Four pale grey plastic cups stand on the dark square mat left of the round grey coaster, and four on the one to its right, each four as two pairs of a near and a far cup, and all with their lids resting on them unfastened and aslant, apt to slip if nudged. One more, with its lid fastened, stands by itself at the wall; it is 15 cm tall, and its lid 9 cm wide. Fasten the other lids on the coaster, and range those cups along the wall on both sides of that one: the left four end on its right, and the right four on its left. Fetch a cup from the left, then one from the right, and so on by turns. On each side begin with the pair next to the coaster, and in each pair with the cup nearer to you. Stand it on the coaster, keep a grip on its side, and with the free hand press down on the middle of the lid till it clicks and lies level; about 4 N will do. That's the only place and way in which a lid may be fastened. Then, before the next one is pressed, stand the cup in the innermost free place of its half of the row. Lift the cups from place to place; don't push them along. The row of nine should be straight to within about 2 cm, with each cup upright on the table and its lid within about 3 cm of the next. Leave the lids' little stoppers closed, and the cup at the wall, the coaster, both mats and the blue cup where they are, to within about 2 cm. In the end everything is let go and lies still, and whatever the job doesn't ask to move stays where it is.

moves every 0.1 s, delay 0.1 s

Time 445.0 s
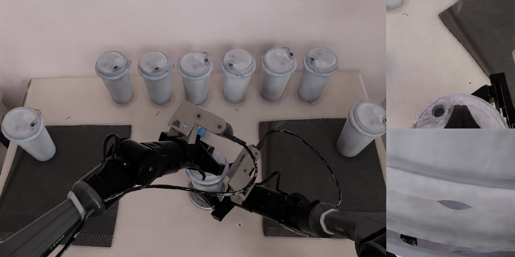C559 R498690331424537554557498582070 L501667338553574542577480439000

L501485493500500496500
L500484493500500497500
L500484493501500497500
L500484493501500497500
L500485493501501497500
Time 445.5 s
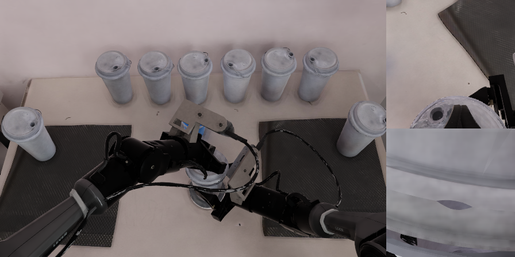C559 R498690331424537554557498582070 L502666338553574541577479440000

L500488495
L500493496
L500497498
hold
hold
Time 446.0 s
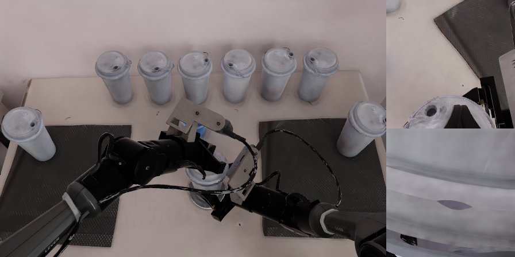C559 R498690331424537554557498582070 L502663337555572542576477440000

hold
hold
R500502500 L500508498
R500505500 L500514495
R500507500 L500518495
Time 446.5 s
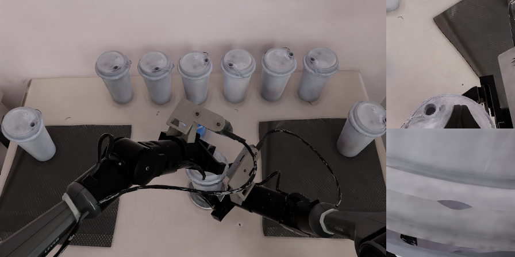C559 R498691331424538554557498582070 L502664337555573541576477439000

R500507500 L501519498
R501505499 L502517499
R501505499 L503516500
R502505498 L503516500501501500500
R502505498 L503517500
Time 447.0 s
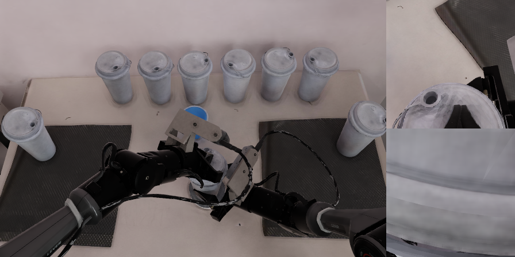C559 R497692332424536554557498582070 L501670336555572542576477440000

R502505498 L502521499
R502505498 L501524498
R502505498 L500524497497501502500
R502504498 L500523496496501503500
R502504498 L499522495496501503500
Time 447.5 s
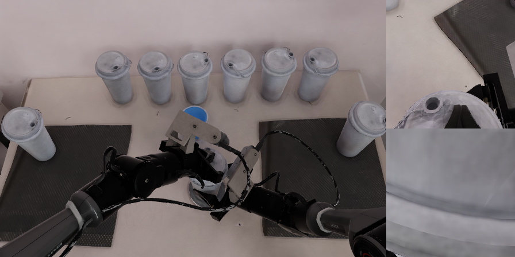C559 R497692332424536554557499582070 L502670337557569545575477438000

R502504498 L499522496496501504500
R502504498 L498522496495500504500
R502504498 L498522496495500504500
R501504498 L498521496496501504500
R501504499 L498520496496501504500
